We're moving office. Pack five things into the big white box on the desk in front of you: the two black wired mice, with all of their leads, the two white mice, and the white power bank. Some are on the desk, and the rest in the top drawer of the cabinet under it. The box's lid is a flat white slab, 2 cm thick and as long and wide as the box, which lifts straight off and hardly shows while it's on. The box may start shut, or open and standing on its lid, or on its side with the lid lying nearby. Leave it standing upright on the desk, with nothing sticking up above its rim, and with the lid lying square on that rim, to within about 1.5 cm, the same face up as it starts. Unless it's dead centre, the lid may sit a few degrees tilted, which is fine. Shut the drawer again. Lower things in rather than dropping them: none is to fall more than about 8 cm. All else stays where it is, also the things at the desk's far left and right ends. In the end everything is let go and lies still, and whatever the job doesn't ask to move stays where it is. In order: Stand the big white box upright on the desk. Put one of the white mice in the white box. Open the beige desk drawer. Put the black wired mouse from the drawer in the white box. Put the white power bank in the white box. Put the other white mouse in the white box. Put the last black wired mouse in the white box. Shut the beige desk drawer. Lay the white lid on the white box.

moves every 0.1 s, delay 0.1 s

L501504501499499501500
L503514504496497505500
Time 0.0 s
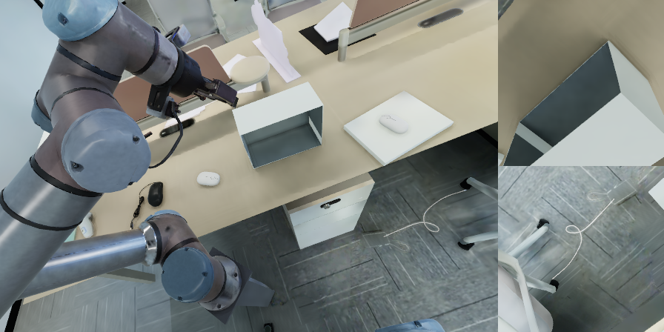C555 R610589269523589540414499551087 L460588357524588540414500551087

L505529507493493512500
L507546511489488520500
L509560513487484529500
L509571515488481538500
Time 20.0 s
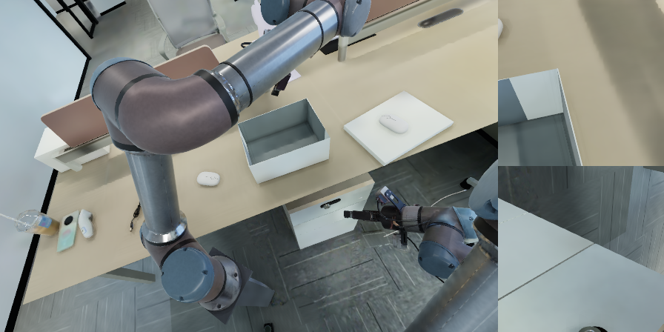C555 R536712324425556535436425482087 L486631414450587501502500600081

L501496500
hold
hold
hold
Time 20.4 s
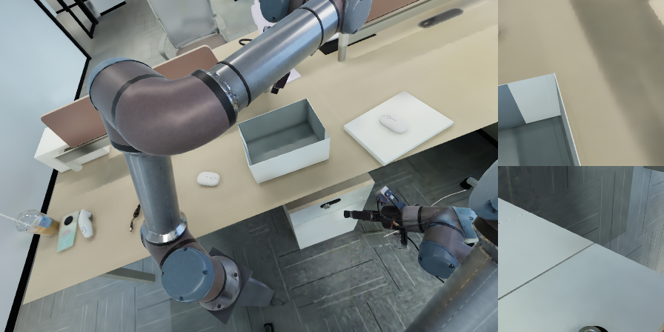C555 R536712324425556535436425482087 L486630414450587502504500600081

L500502500
L500502500
L500502500
L500502500
L500502500
L500502500
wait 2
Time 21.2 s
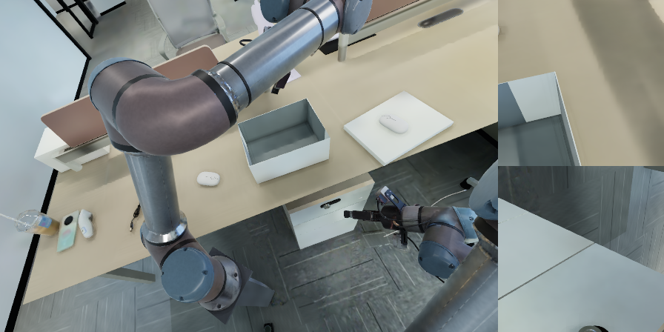C555 R536712324425556535436425482087 L486631414450587501503500600081

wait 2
L495502500
L485507499497500498500
L468515498494500495500
L449524495491500491500
L429534490488501486500
L412543483487502482500
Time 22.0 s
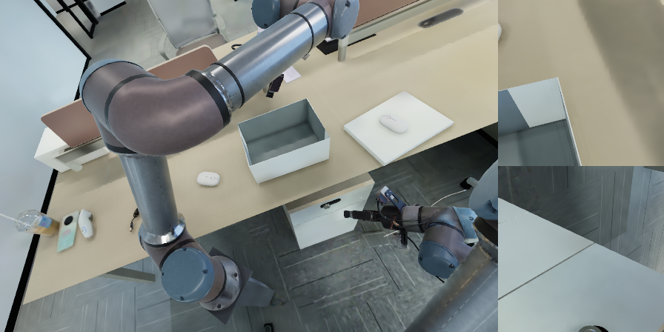C555 R536712324425556535436425482087 L477635413454589496503506600081

L399550474486503478500
L390556463487505475500
L414544468491504479500
L412545459493505477500
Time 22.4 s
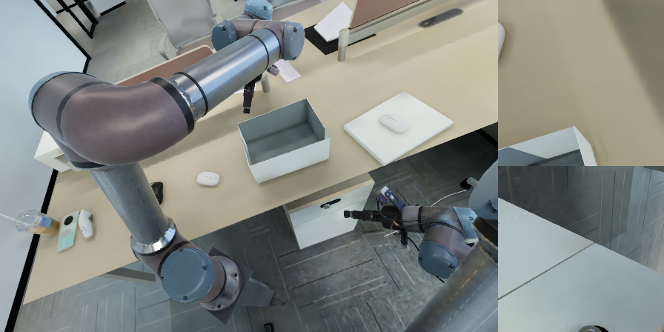C555 R536712324425556535436425482087 L453648407470595486507516598081

L412547450495506476500
L408550438497508473500
L408552428500509471500
L431539441502507477500
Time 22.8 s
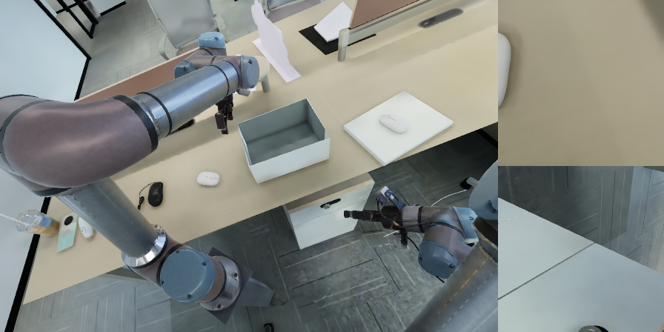C555 R536712324425556535436425482087 L431660395489598483515519597081

L438537437505508478500
L446534436507508480500
L451533433508508480500
L457530435509508482500
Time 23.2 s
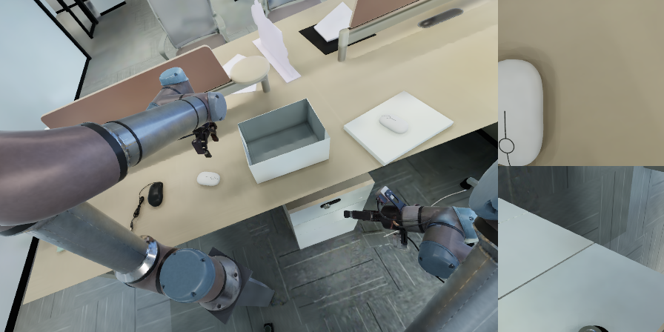C555 R536712324425556535436425482087 L416669380507599486524512596081

L466524442509507485500
L477517456508505489500
L486510471505504493500
L492505484503502496500
